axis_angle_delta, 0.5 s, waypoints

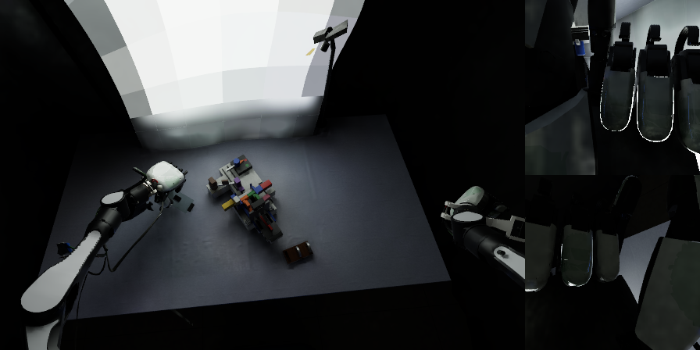R 264 -602 226, -49 -26 -83, -85 37 39, 28, tips 51 102 65, 57 51 71, 21 75 0, 32 74 -16, 44 72 -32. L 537 257 64, -23 -37 -90, 85 -52 -1, 28, tips 37 -99 67, 39 -50 74, 15 -76 5, 31 -74 -7, 46 -73 -20. Camera 135 9 953, 45 -5 -89, -11 -99 0

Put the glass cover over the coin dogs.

right position: 0.1 0.0 0.1; rotation: -0.80 0.49 0.34 0.2; gripper: 3.4; thumb: 0.0 -0.1 0.0; index: 0.0 0.1 0.0
left position: 0.0 -0.4 -2.8; rotation: -0.86 0.51 0.01 0.7; gripper: 0.0; thumb: 0.0 0.7 -0.2; index: -0.1 -0.6 -0.2; middle: 0.0 0.0 0.0
